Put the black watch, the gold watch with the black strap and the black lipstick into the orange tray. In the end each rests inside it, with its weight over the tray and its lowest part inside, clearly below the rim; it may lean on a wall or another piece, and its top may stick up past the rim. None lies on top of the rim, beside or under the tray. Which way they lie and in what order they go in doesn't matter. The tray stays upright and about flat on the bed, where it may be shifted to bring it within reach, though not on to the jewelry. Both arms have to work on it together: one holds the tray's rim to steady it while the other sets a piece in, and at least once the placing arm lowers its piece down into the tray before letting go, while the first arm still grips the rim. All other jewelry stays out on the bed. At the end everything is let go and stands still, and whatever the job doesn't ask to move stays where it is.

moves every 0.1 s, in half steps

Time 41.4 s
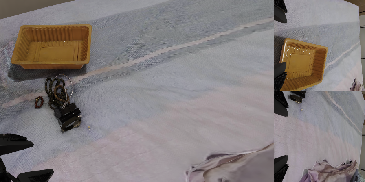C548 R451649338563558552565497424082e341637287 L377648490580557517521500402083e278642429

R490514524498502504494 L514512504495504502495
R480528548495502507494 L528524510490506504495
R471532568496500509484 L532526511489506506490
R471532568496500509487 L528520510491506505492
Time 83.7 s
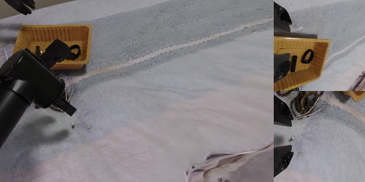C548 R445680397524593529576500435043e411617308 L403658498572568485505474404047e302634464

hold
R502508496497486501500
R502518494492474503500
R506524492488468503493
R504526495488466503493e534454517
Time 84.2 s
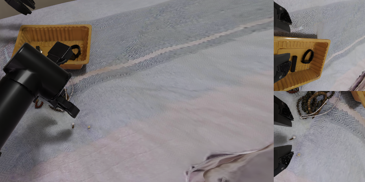C548 R445684397516595528587500451040e415613311 L403658498572568485505474404047e302634464

R503526493488466503490e536446513
R509526489488464502493
R505528489488464502491
R503528488488464502493
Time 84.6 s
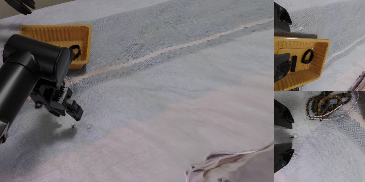C548 R446690395507597524597499475030e421604315 L403658498572568485505474404047e302634464

R501528492488464502491
R504528491487464501494e522452529
R502532494490474502494e515468526
R509530493494486499500
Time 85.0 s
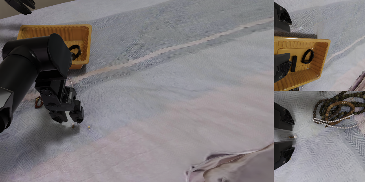C548 R446694395501598519600500496023e424597319 L403658498572568485505474404047e302634464

R505524493496494500500
R500518500
R501516503
R499516502
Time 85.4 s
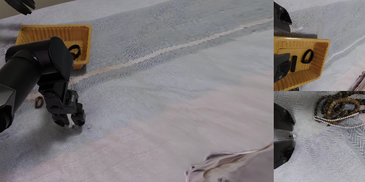C548 R447699395500598518600500498021e424597321 L403658498572568485505474404047e302634464

R498514499
R500514500
R500514500
R497516501
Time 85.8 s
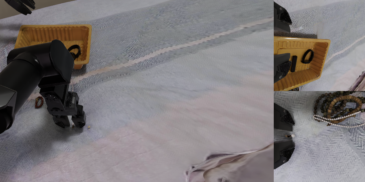C548 R447701395500598518600500498021e423598322 L403658498572568485505474404047e302634464

R498510499
R497508497
R496508494
R496508494
R496508494
R496508494
R496508494
R496508494
R496508494
R496508494
R496508494
R496508494
R496508494
R496508494
R497504497498500499494
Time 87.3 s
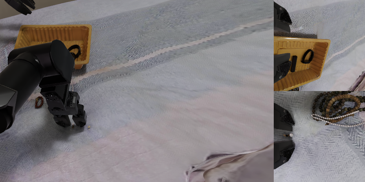C548 R448701396501598518600500498020e423599322 L403658498572568485505474404047e302634464

R498502499498500499494
R497502497499500502490
R498504495499500502493
R500504496498500499495
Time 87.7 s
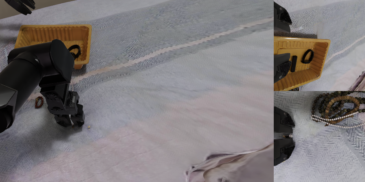C548 R447701396500598518600500498012e423599322 L403658498572568485505474404047e302634464

R502504496
R501504494
R501502494
R500502496
R500504496
R500502496
R501502494
R500502496
R500502496
R500496496
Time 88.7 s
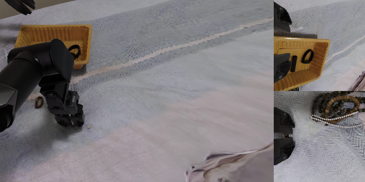C548 R447701396501598518600500498010e423598323 L403658498572568485505474404047e302634464

R500490496
R502484496
R502480501
R504484506
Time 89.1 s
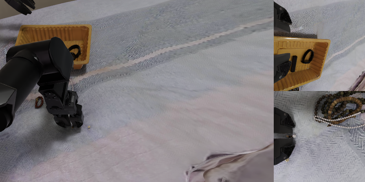C548 R447700395500599516600500498010e423598322 L403658498572568485505474404047e302634464

R503490508
R501492507
R501492507
R501492507
R503494508
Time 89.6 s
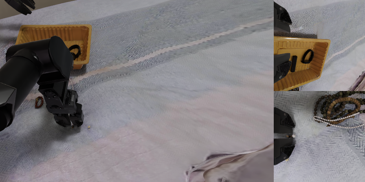C548 R447699395500599517600500498010e424597322 L403658498572568485505474404047e302634464

R502494505
R501496503
hold
hold
hold
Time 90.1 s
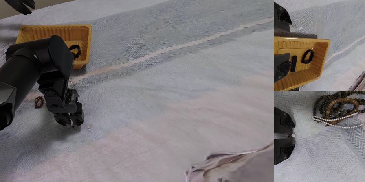C548 R447698396501599517600500498010e424597322 L403658498572568485505474404047e302634464

R500506500502500501510
R499512502502500501510
R498520499500500500508
R497522497
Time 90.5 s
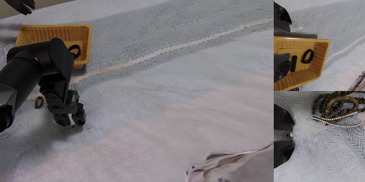C548 R447700396500598518600500498019e423598322 L403658498572568485505474404047e302634464

R497514497
R499508497497500501495
R501504498498500499495
R499504497498500499491
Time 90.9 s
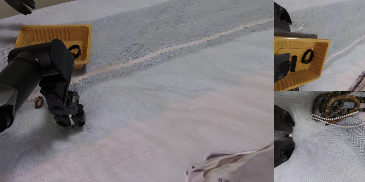C548 R447701396501598518600500498015e423599323 L403658498572568485505474404047e302634464

R498504495500500500492
R497504497499500502493
R499504497499500502495
R502504496498500499495
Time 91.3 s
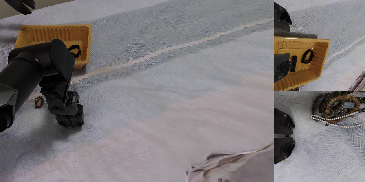C548 R447701396500598518600500498007e423598323 L403658498572568485505474404047e302634464

R500504496498500499495
R499504497500500500495
R499504497500500500495
R499498497500500500505
R497492497
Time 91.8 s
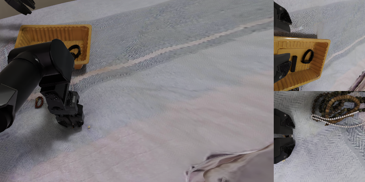C548 R447701396500598518600500498007e423598322 L403658498572568485505474404047e302634464

R499486497
R500482500
R502484505
R502490505
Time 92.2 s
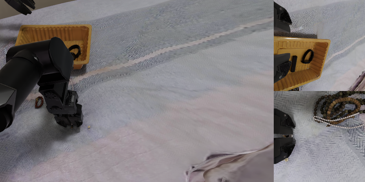C548 R447699395500599517600500498007e424598322 L403658498572568485505474404047e302634464

R502494505
R502494505
R502494505
R500496504
hold
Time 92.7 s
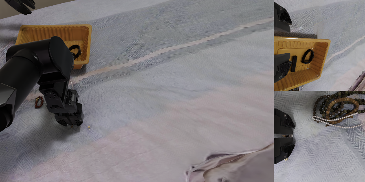C548 R447699396500598518600500498007e424597322 L403658498572568485505474404047e302634464

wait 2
R507498514
R512496527
R511498520
R511500515
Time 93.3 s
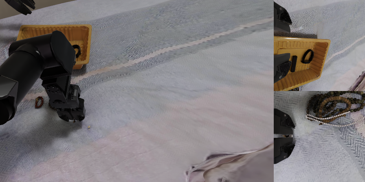C548 R448698400500598518600500498007e424597326 L403658498572568485505474404047e302634464

R511502515
R511500520
R509502510
R506506507
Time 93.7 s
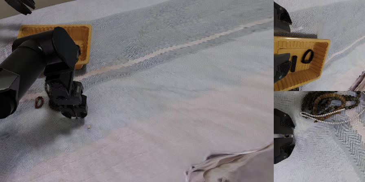C548 R450698403500598518600500498007e423597329 L403658498572568485505474404047e302634464

R506510507
R506510507
R503510503
R502512501
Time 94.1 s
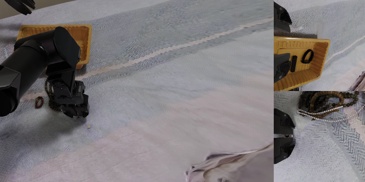C548 R451699404500598518600500498007e423597331 L403658498572568485505474404047e302634464

R500514500
R499512497
R499508497
R499504497
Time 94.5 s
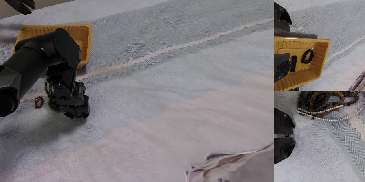C548 R451700404500598518600500498007e423598332 L403658498572568485505474404047e302634464

R499504497
R499504497
R499504497
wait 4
R500500500500500500514
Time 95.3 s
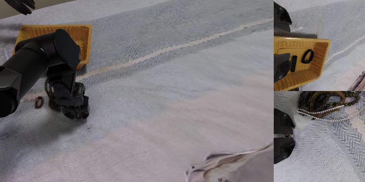C548 R451701404500598518600500498008e423598332 L403658498572568485505474404047e302634464

R500502500500500500507
R500502500500500500514
R500500500500500500510
R500500500498500499508
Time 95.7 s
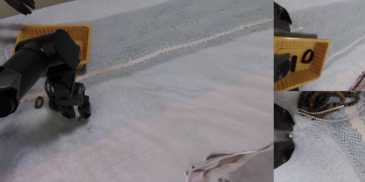C548 R450701404500598518600500498021e423598332 L403658498572568485505474404047e302634464

hold
hold
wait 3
R502490496
R502480494
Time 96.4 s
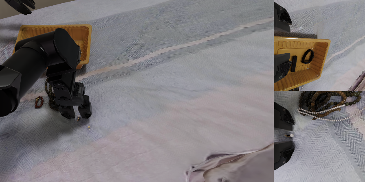C548 R451700404501599517600500498023e423598332 L403658498572568485505474404047e302634464

R499466497502500501505
R497458501502500501505
R499438497502500501513
R498422495502498501511
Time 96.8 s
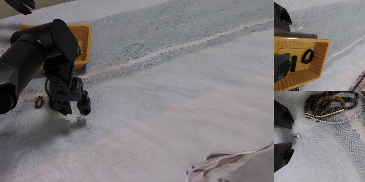C548 R451691401500599516600500498032e425593328 L403658498572568485505474404047e302634464

R502426496503498499514
R497438501503498499509
R495466502502500501506
R498486506
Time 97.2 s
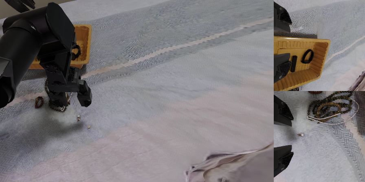C548 R451681400501599517600500498043e426589325 L403658498572568485505474404047e302634464

R497496503
R497498503
R497498503
R497498503
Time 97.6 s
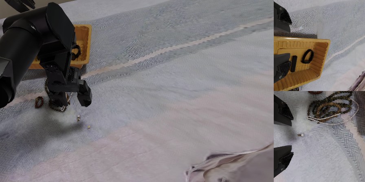C548 R451681400501599517600500498044e426589325 L403658498572568485505474404047e302634464

R497498503
hold
hold
hold
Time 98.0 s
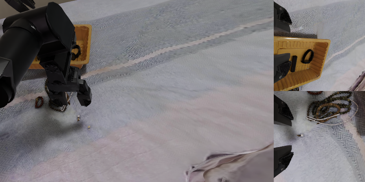C548 R451681401500598517600500498044e426589325 L403658498572568485505474404047e302634464

hold
hold
hold
hold
